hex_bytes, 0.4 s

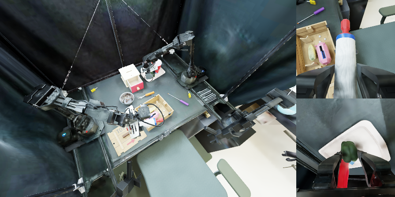R 35 791 761, 28 94 20, -96 28 4, 36. L -26 577 195, 56 82 15, 26 -1 -96, 39. Camera 837, 0 85 52, 100 0 0

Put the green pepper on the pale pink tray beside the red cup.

80680A80880F7EC7F9FFF800800800800800800FFF
